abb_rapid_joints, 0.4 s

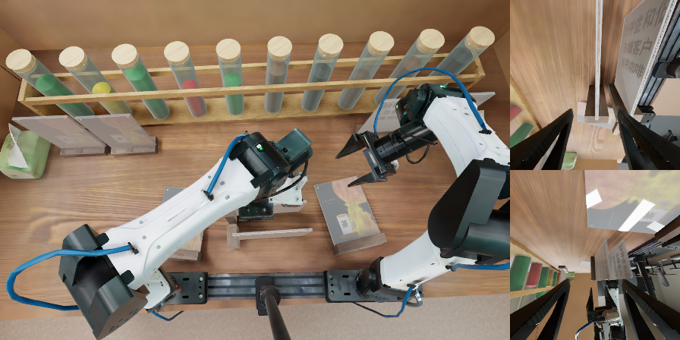R joints -10 107 77 -86 -38 56, 265 -198 147, -22 67 -71, -96 -26 5, 71. L joints -52 97 83 -79 -2 37, 189 29 170, 0 6 -100, -100 -4 0, 59. Camera 62 27 786, 31 -1 -95, -2 -100 0
T_ROB_R: MoveAbsJ [-10.1,107.3,77.1,-85.6,-37.5,56.1], vmax, fine, tool0;
T_ROB_R: g_MoveTo 71.2;
T_ROB_L: MoveAbsJ [-51.7,96.9,82.5,-78.8,-2.4,37.1], vmax, fine, tool0;
T_ROB_L: g_MoveTo 59.3;

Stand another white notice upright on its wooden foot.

T_ROB_R: MoveAbsJ [-10.0,108.4,76.1,-86.1,-42.5,53.4], vmax, fine, tool0;
T_ROB_R: g_MoveTo 72.1;
T_ROB_L: MoveAbsJ [-52.4,97.1,80.9,-77.5,-2.4,36.8], vmax, fine, tool0;
T_ROB_L: g_MoveTo 59.6;
